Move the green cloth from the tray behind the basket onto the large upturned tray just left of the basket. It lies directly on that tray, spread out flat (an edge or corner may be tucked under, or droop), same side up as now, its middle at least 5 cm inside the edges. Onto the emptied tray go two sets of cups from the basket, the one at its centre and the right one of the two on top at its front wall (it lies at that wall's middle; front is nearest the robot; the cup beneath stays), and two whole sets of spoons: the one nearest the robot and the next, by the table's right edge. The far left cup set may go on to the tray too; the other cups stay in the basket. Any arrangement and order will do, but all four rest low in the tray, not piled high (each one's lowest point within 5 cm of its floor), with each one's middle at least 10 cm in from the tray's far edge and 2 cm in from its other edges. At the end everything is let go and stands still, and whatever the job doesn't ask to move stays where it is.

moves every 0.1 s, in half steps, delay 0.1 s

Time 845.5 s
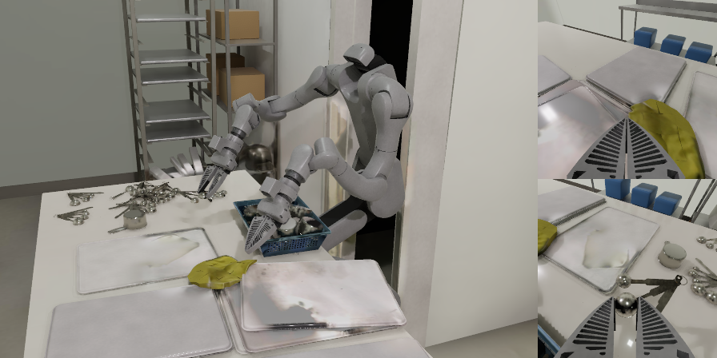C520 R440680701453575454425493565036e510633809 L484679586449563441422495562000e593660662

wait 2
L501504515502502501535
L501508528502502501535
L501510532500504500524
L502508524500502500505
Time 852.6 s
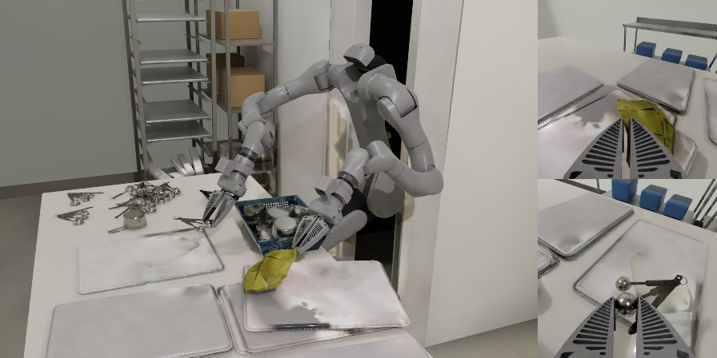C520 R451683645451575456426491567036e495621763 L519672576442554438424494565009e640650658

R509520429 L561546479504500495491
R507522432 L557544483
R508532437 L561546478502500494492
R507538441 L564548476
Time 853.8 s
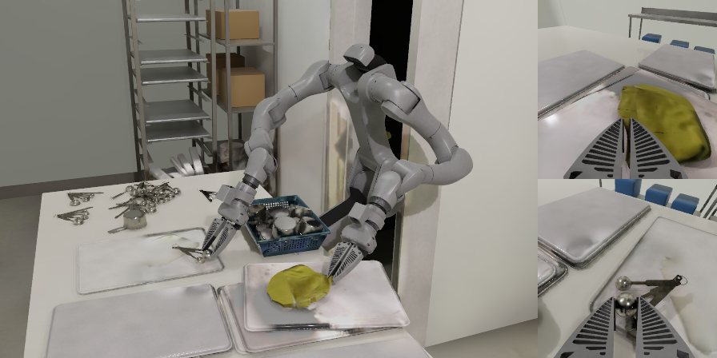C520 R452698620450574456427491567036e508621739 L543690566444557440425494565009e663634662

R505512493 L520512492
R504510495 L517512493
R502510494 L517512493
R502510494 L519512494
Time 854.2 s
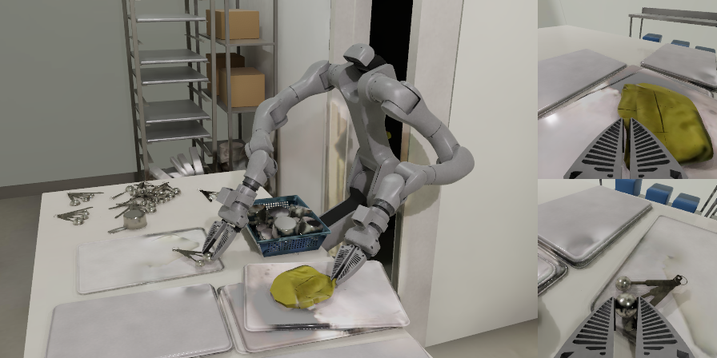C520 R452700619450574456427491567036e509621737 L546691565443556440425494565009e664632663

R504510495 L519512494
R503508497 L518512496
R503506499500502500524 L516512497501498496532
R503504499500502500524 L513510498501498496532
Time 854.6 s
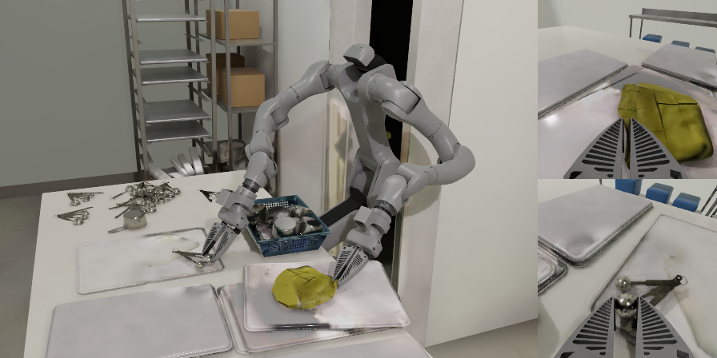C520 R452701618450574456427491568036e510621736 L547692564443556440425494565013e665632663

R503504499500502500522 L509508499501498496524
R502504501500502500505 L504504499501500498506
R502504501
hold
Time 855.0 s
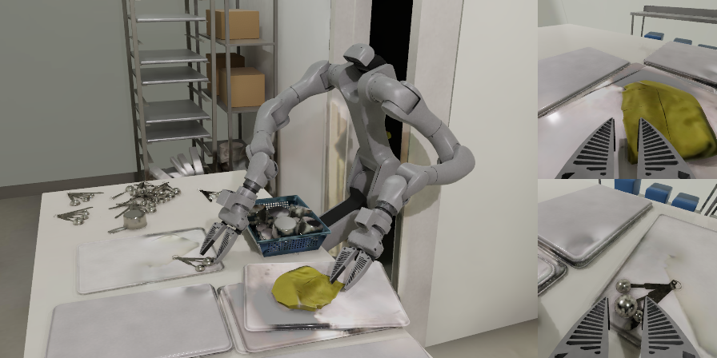C520 R453701618450574456427491568057e511621735 L548693564445557440424495565039e664632663

L504502499
hold
hold
hold
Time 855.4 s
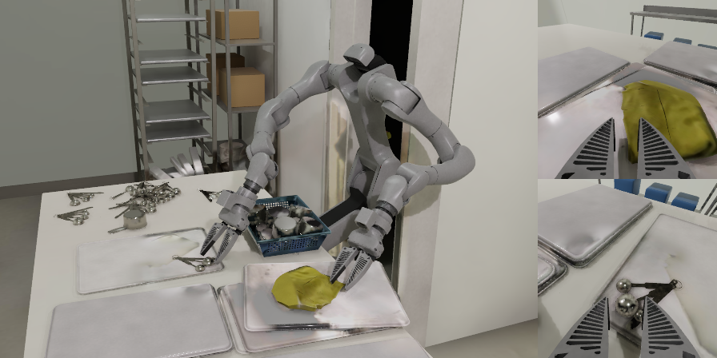C520 R453701618450574456427491568057e510621736 L549693564445557440424495565040e665631664

hold
R506454506497498503500 L502470505497500501500
R514406514494498506500 L504440512496502505500
R523404519491490501540 L500442519496506505500
R531428526494482498540 L495460519497510503500
R530440534496480499530 L491466518499510502500
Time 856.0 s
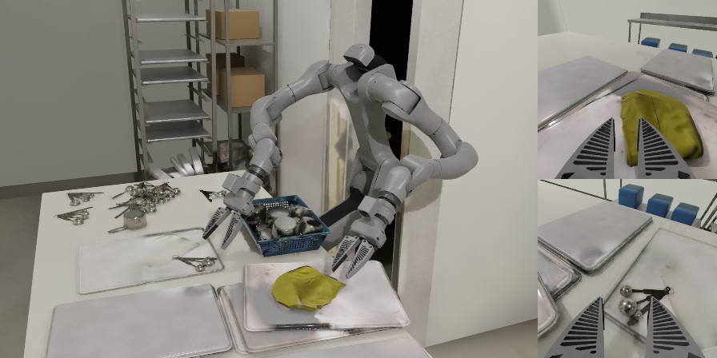C520 R458687620450571451424492565084e503620745 L549683566442554440426495567040e668628665

R516460521498488499512 L491478512499506502500
R522466523498484499506 L486482514498510499500
R538456529495476496500 L481478518497516501500
R543450535495474496500 L478474520497518501500
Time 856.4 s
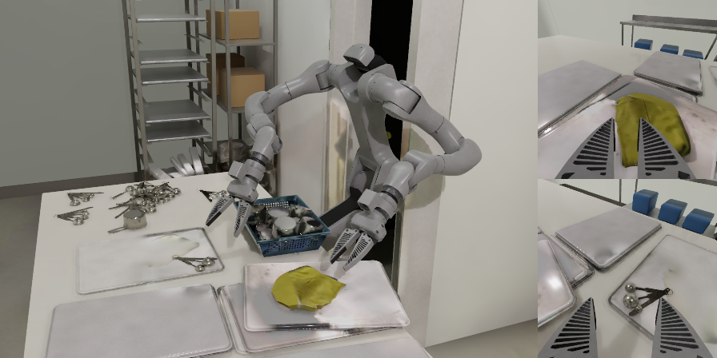C520 R462680625456571445418493557104e497618754 L548679568438554442430495571040e669625665

R543458541495480496500 L479480516498518499500
R549462541495482496500 L477486515500518500500
R553466542493482495500 L479490516500516500500
R534476529495488496500e494502547 L485492512500510500500
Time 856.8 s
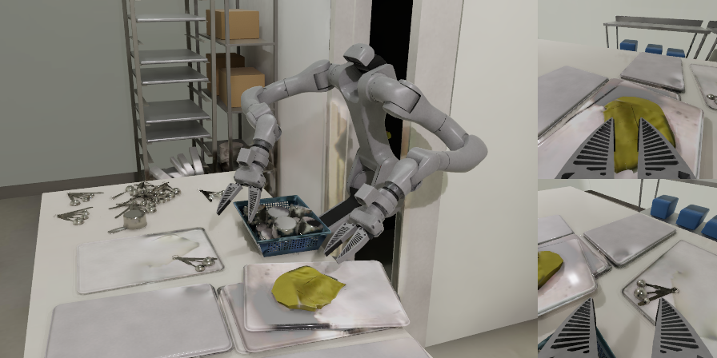C520 R472672632467569436410497544104e492616768 L544676571431553450439496579040e672621661

R535482532494492498500 L486492510498512499500
R551486540494492498500 L480490514499516502500
R558484546493492495500 L481488512498516499500
R536486530495496496500 L488492504498510499500
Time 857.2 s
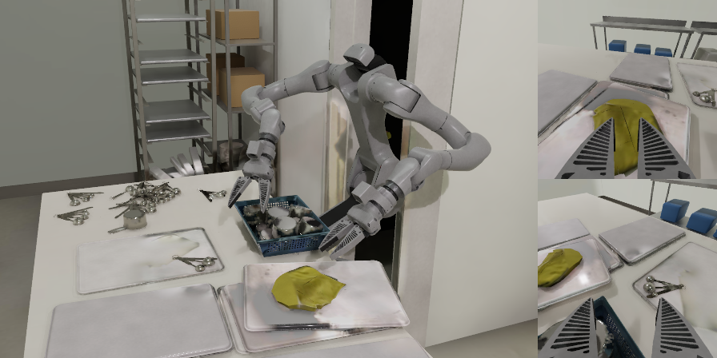C520 R481668639473567431407501537104e491617778 L540674574427553458448495585040e672618658

R538492531492498497500 L487492508498510499500
R552490538491498497500 L484490509498514499500
R558490546491498495500 L481488512498516499500
R535492532494498498500 L487492506498510499500
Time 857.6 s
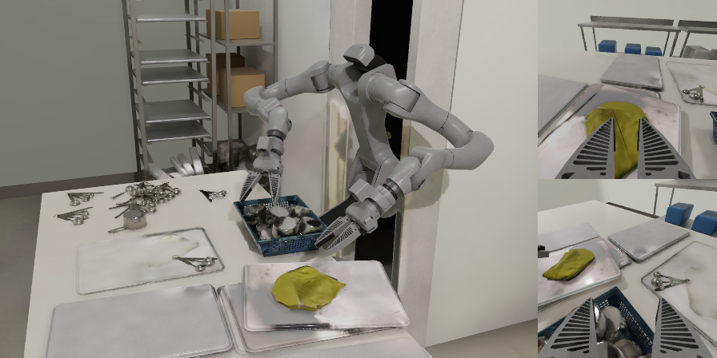C520 R492666647477564426406505534104e494620789 L537672577423553465457496590040e672615654

R535494532494500498500 L487492506496512499500
R548492539492502497500 L482490508496516499500
R558496545491502497500 L479488511498516499500
R542502532494500498500 L487492506497510501500
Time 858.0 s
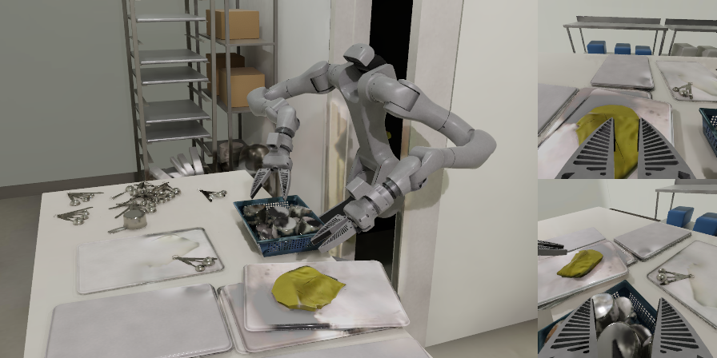C520 R501664654478560423406508534104e498622798 L534670579420553472466497594040e672612650

R541506534495504496500 L487492506497510501500
R549502541494508498500 L483492513498514499500
R564506547493508495500e554540545 L478488513498518499500
R544504531495504496500e543532533 L485490505498512499500
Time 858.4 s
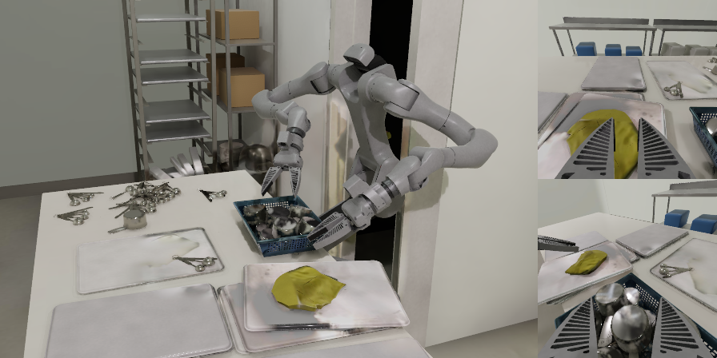C520 R509665661475557422408510537104e504627806 L530669582418553480474497597040e671610646

R545512533495508496500 L487492506498510499500
R550512539494514500500 L483490511498514499500
R565518543493514495500 L481488510496516499500
R549514530496510494500 L485492505498512499500
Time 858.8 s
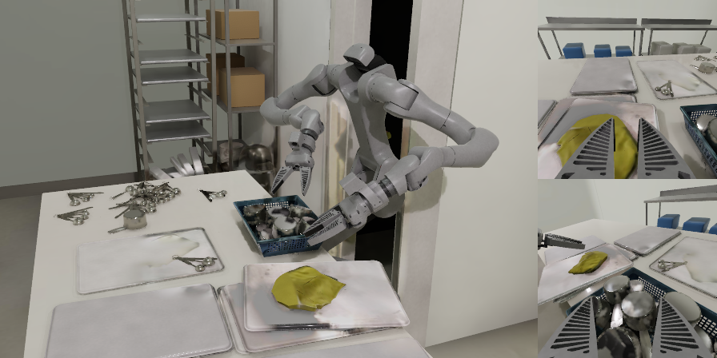C520 R518665668469552421411512543104e516635813 L528667584416553487483498599040e669608641

R548524532500510494500e659586519 L487494506497510501500
R551526529500510494500e650566516 L488492504497508501500
R559530530501508492500e620536522 L489494507498508499500
R545518523500504494500 L490494505498508499500
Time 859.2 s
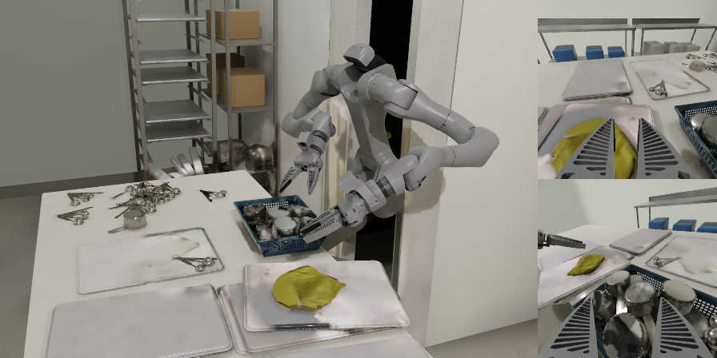C520 R524668673463551422415515550104e540648817 L525666586416553493490498600040e668606638

R529508515499504497500 L491494501
R522506510e561506514 L494494500497504501500
R518504509499502497500e566506511 L493494502
R523508508499502496500 L494496500
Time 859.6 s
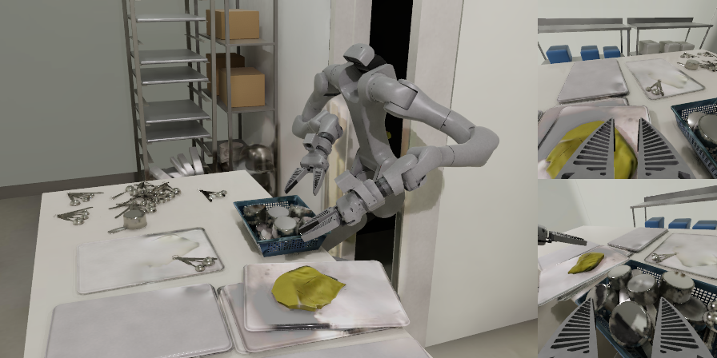C520 R528669676461550423417516553104e552649821 L524665587416553495494499600040e667606636

R517504506 L494496500500504500500
R515502505498502499500 L493496502
R513500505e559498508 L494494500
R513502505e564500506 L496496501497502501500
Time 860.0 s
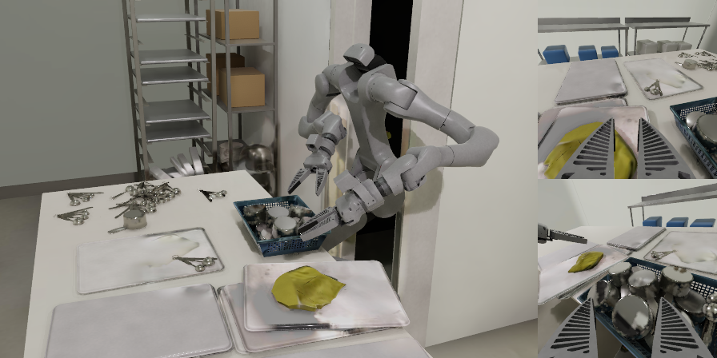C520 R530670678459550424418516555104e558649822 L524665587416554497496499600040e666605635

R518506504 L496496501
R510502502 L497498501
hold
hold
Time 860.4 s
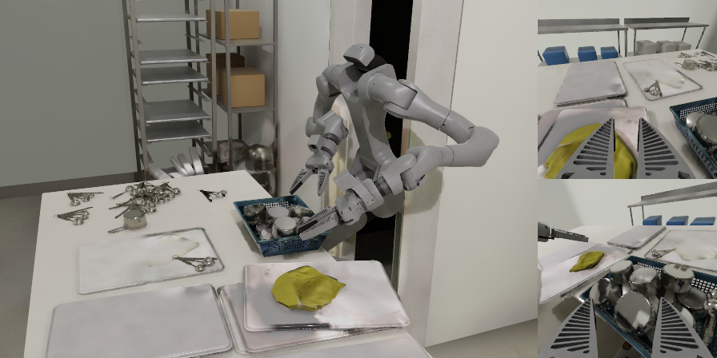C520 R532671678460550424418517555104e567649823 L523665587415553497496499600040e666605635

hold
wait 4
R490522486
R482546474
R477552470e522512480
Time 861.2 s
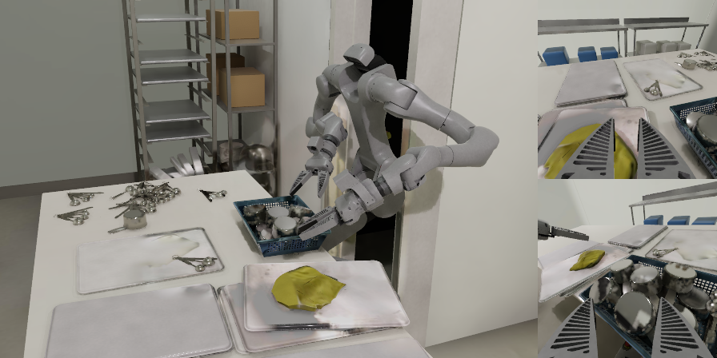C520 R532672678460551423418517554104e566649823 L523665587415553497496500600040e666605635

R480548472e528512480
R492548480
R493540483
R498520489
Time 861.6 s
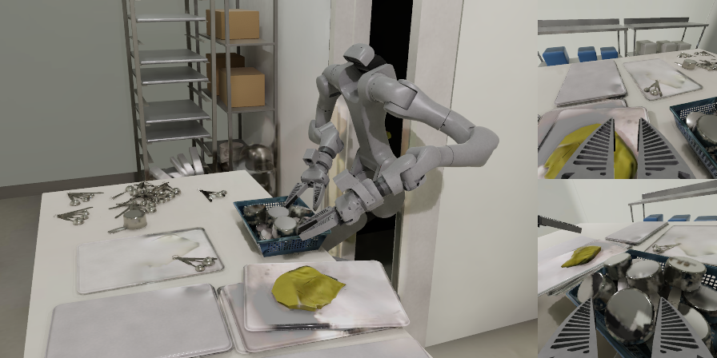C520 R527682672460550424418516554104e570651820 L523665587415553497496500600040e666605635

R498504495
R499498496498500499460
R499498497498500499460e507500498
R501502496500500500460e507500498
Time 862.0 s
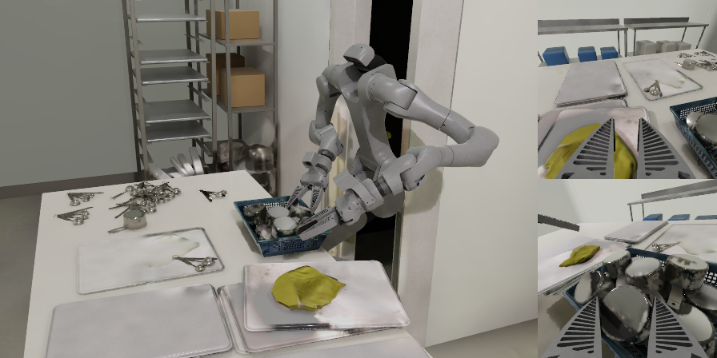C520 R527684671459550423418517555085e570651819 L523665587415553497496500600040e666605635

R503502499500500500460
R502502501500500500460
R502502501500500500460
R504486501
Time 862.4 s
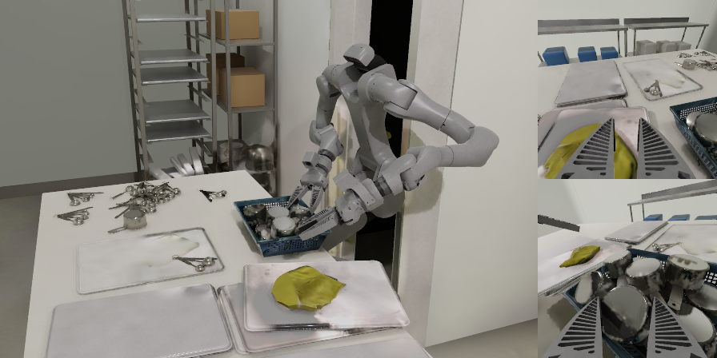C520 R527684671459550423418517555083e570652819 L523665587415553497496500600040e666605635

R507468505
R509446503
R508436503e536512472
R502420501e550520450
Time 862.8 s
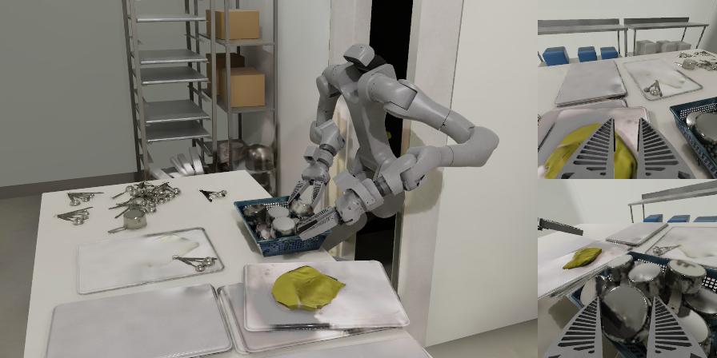C520 R528678672459550424418516555083e572653816 L523665587415553497496500600040e666605635

R504410499
R503404497
R499400496e577520358
R497434497e563508397
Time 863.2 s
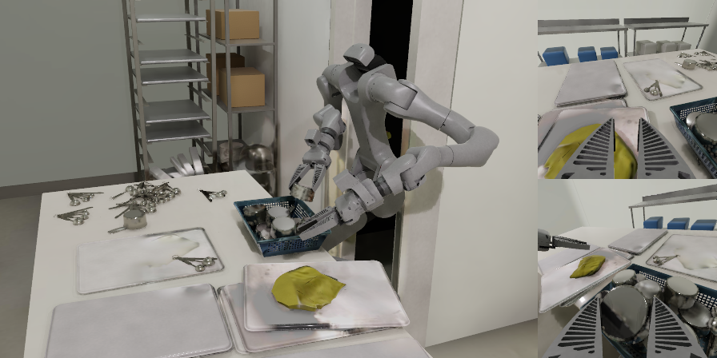C520 R528662672459551424418516554083e580657803 L523665587415553497496500600040e666605635

R501472498
R499494502
R497496501
R497498501
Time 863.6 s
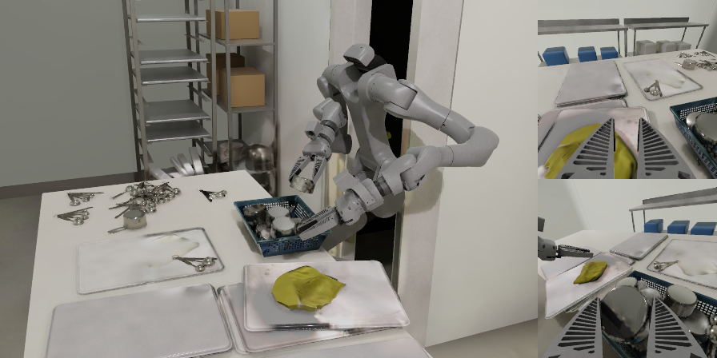C520 R528656672460550423418517554083e587658792 L523665587415553497496500600040e666605635

hold
hold
R497496501
hold
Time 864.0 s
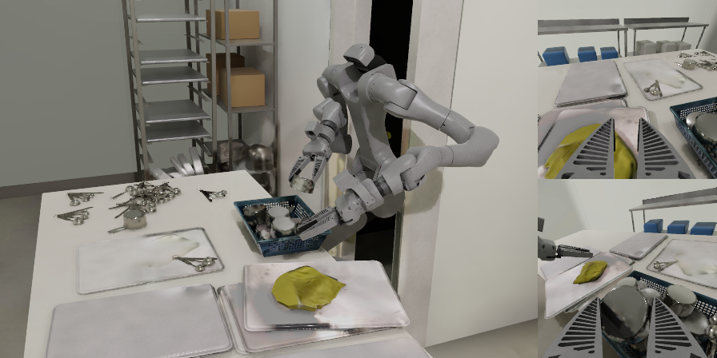C520 R528656672459550424418517555083e586658792 L523665587415553497496500600040e666605635

hold
hold
R472496490501494498490
R445492480501490498490
R420488475501490503490
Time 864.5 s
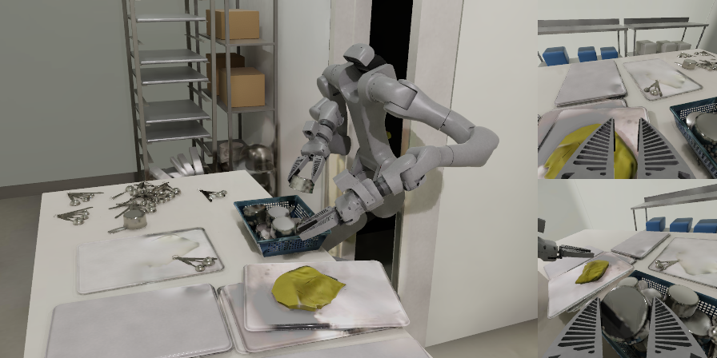C520 R526656671463551422417519552083e583659789 L523665587415553497496500600040e666605635

R449490482501494503490
R449492483504496501490
R442494477503492499490
R423492477504492501490
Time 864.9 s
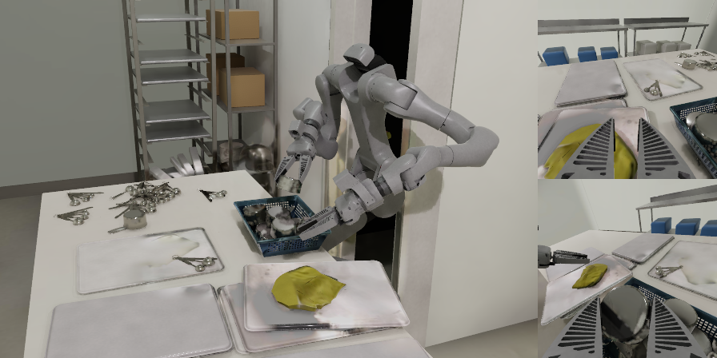C520 R515655667467550420414520548083e566662783 L523665587415553497496500600040e666605635

R450492484504496501490
R448496485e399484525
R440500478503498497490e383476528
R413500481
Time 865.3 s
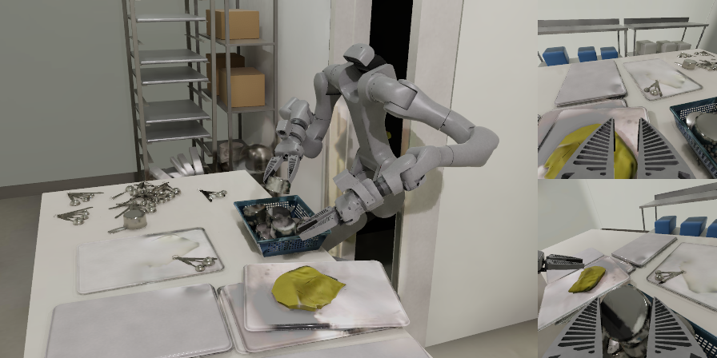C520 R505654663471551419413521545083e549660782 L523665587415553497496500600040e666605635

R445496487
R450500484502502501490e440478512
R435504479503504499490e427472514
R418504479503504499490
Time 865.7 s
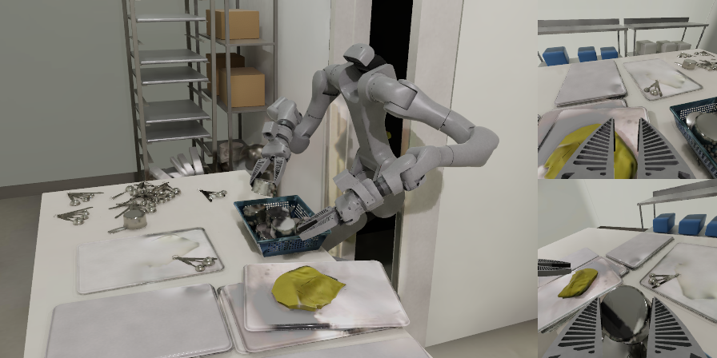C520 R496655660471553420413521545083e536657783 L523665587415553497496500600040e666605635

R450500486
R448502485502504501490
R435504479501504498490e447470506
R426506475501506498490e438464505
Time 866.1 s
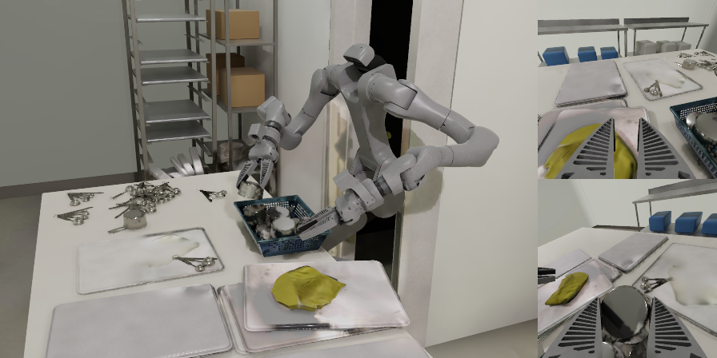C520 R483657656471555422415522547083e526653782 L523665587415553497496500600040e666605635

R440498489502506501490
R445502487502504501490
R440510478501504498490
R426512475501506496490
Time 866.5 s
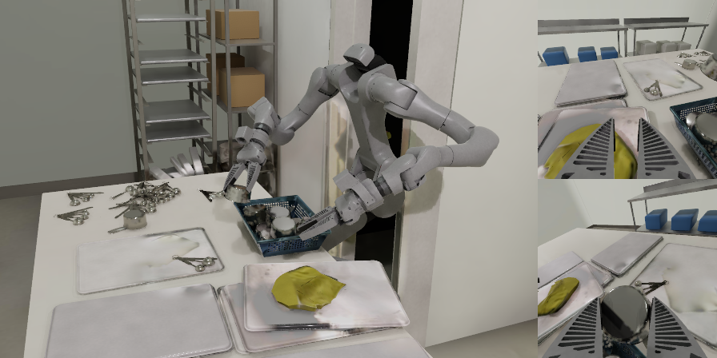C520 R473658653469556423416523550082e519648782 L523665587415553497496500600040e666605635

R453504483e472480490
R455508484503504499490e476482491
R443520481503506497490
R429524479501508496490
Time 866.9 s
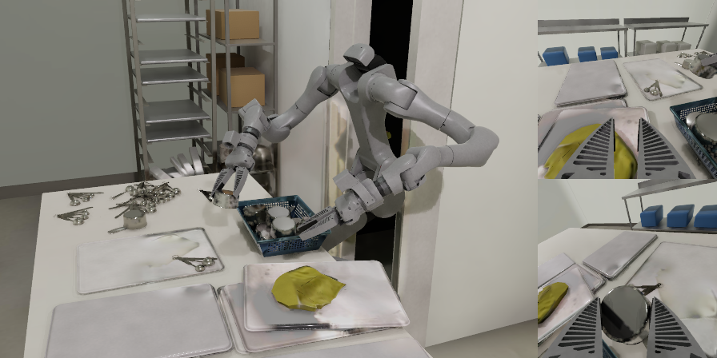C520 R462662649469558425419525553082e514645779 L523665587415553497496500600040e666605635

R455512484
R458518487501504498490
R451532482501506496490
R438540482504508495490
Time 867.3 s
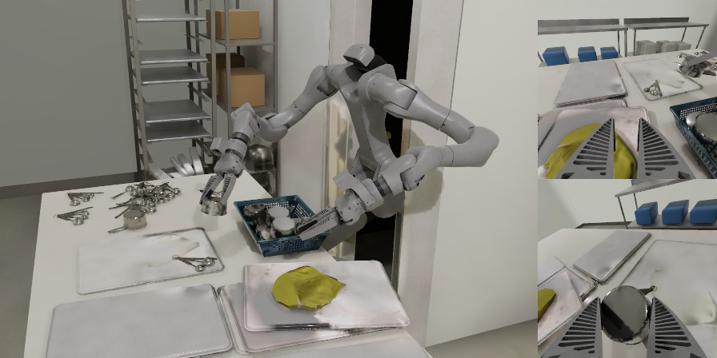C520 R452667646468560427422527557082e512643775 L523665587415553497496500600040e666605635

R462520486
R462520488501506498490
R453536483501508496490
R444548484504508495490
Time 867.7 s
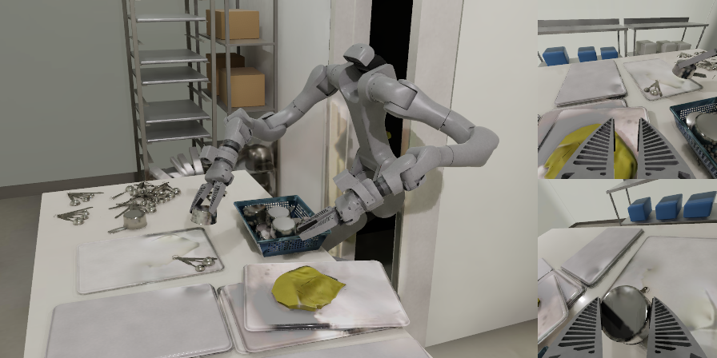C520 R444675643466562429426529561082e510641770 L523665587415553497496500600040e666605635

R464524487
R464522487501504498490
R461532486501506496490
R459536489501506496490
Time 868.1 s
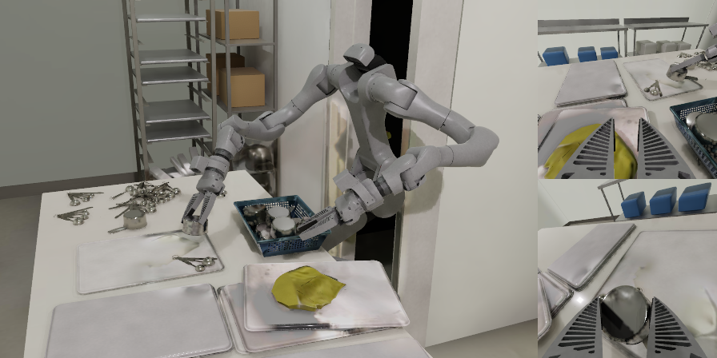C520 R436683641466565432430531564082e509638765 L523665587415553497496500600040e666605635

R469524487501504498490
R478522490
R486518491
R491516495
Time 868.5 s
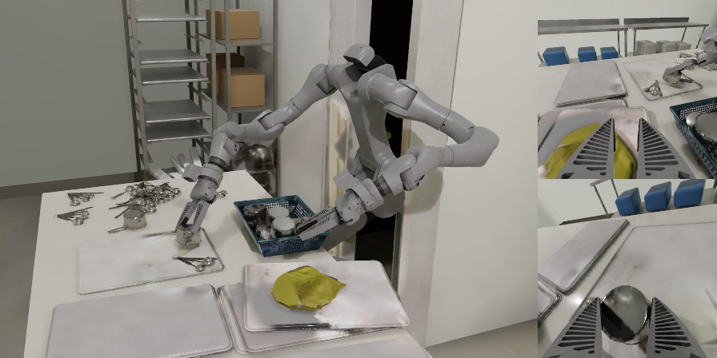C520 R432689639466566433432532566082e508637761 L523665587415553497496500600040e666605635

R491512497
R492510497
R492508497e507502488
R492508497e507502488
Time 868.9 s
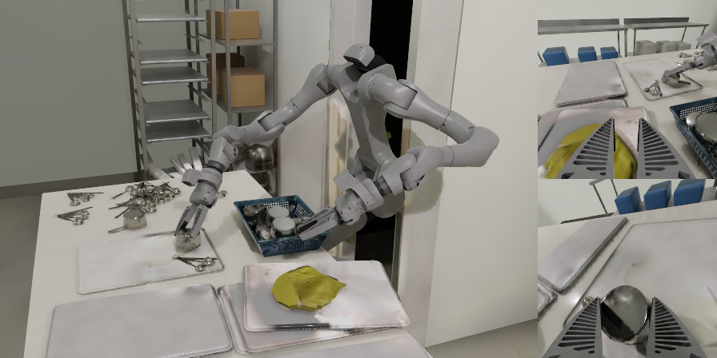C520 R430692639465566433432532566082e509637760 L523665587415553497496500600040e666605635

R501514498
R502516501
R500512500
R498508499502500501527
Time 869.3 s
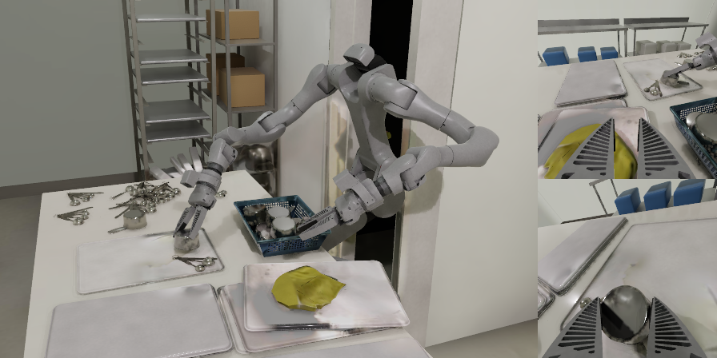C520 R430693638465566433432532566082e510637759 L523665587415553497496500600040e666605635

R498504499502500501527
R498502499500500500525
R497502501502500501505
hold
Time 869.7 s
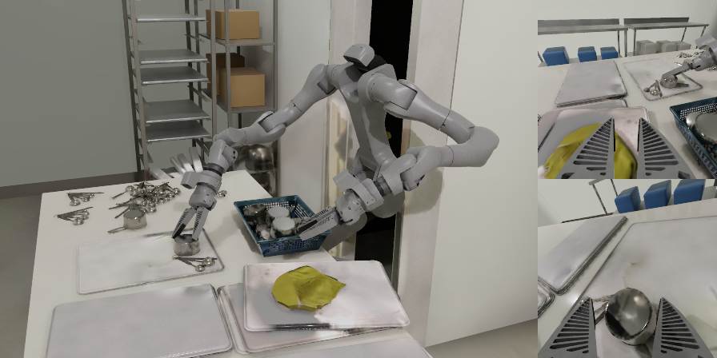C520 R430694638466566433432532566107e510637759 L523665587415553497496500600040e666605635

hold
R497502503
hold
hold
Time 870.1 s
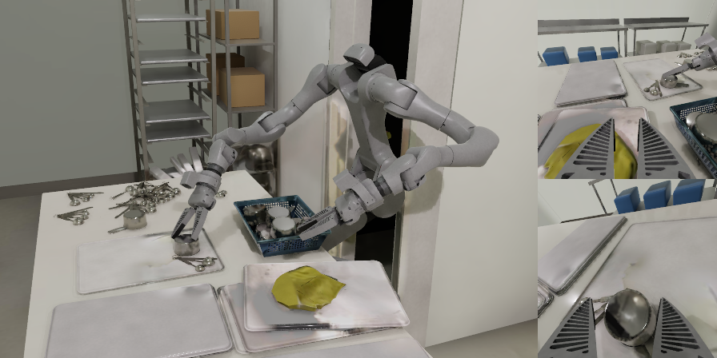C520 R430694638465566433432532566107e510637758 L523665587415553497496500600040e666605635

hold
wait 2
R504472508497500501500 L497498514501506498540
R506442513495500502500 L494498530499514497540
R509430516493500502500 L494498534497516497540
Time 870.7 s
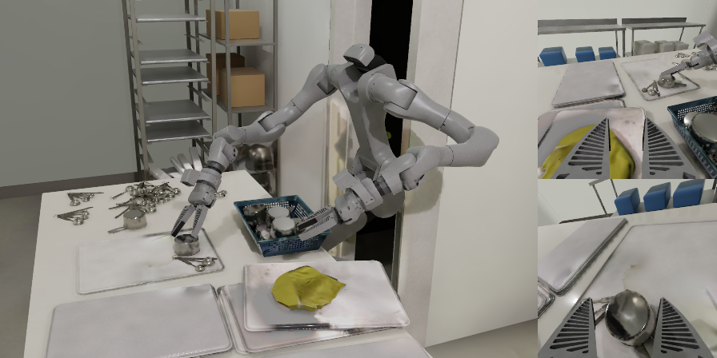C520 R429690639464565433432531566107e509637760 L523664589416554500500499600066e666605634

R510460512 L498500518497510497531
R512476532500502500460 L497500520497510497520
R514476554503502499460 L495500530495514496508
R517474566504502499475 L493498536495516496500
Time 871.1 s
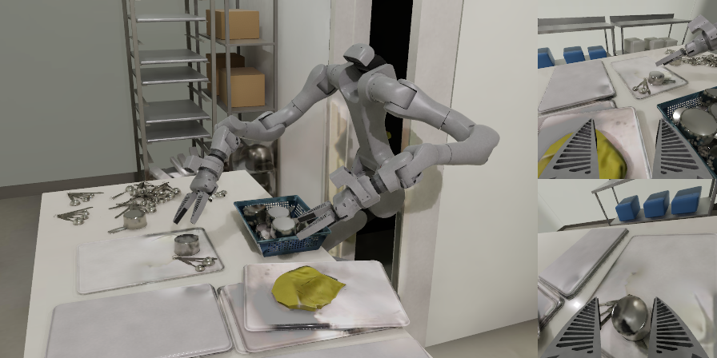C520 R431680644463564433432530566076e509638765 L522664595417555506508501600104e665603632

R516484572506502500500 L493498536495516496500
R518494573507502498500 L493498536495516496500
R516500574507504498500e512516536 L495498537495516496500
R513502547 L496498522497510497500
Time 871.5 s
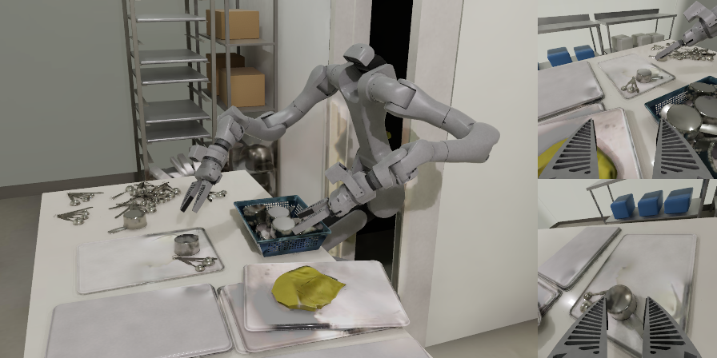C520 R433676658461567436433527569063e510641772 L520664602419557514519503598105e663600630

R517506547504500499500 L496500524497510497500
R518504562505502498500 L495500530497514497500
R516504574507502498500 L495500537497518497500
R515506548e501500549 L496500522497510497500
